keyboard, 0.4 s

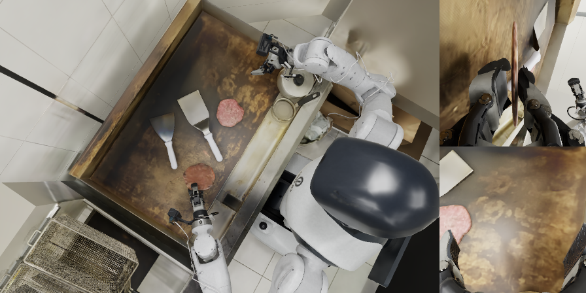R 141 1019 470, -79 57 23, 29 2 96, 120. L -95 1150 -17, -22 42 88, -10 -91 41, 7. Camera 1209, 1 99 13, 100 -1 0

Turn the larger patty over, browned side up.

L> f14 s4 k4 l1 z27
